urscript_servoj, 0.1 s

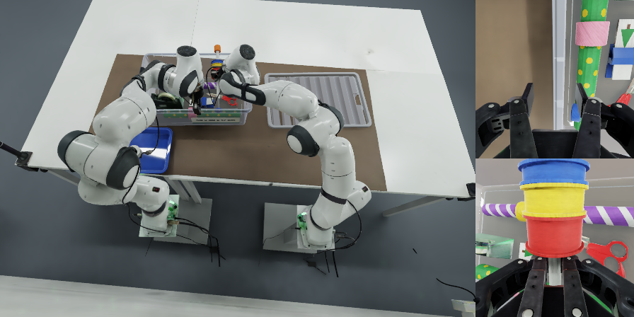R joints 34 35 6 -80 8 146 26, 635 154 160, 29 45 -85, 20 -89 -40, 16. L joints -10 -17 -17 -130 -5 114 -115, 425 221 193, -1 1 -100, 100 9 -1, 53. Camera -240 -4 1171, 39 2 -92, 7 -100 1
servoj([0.5998, 0.6189, 0.1003, -1.3880, 0.1396, 2.5470, 0.4620]) # right
rq_move(207) # right
servoj([-0.1757, -0.2899, -0.2889, -2.2678, -0.0951, 1.9946, -2.0086]) # left
rq_move(103) # left

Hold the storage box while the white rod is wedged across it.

servoj([0.6117, 0.5693, 0.0893, -1.4739, 0.1247, 2.5990, 0.4871]) # right
rq_move(254) # right
servoj([-0.1766, -0.2628, -0.2924, -2.3202, -0.0942, 2.0856, -2.0068]) # left
rq_move(102) # left
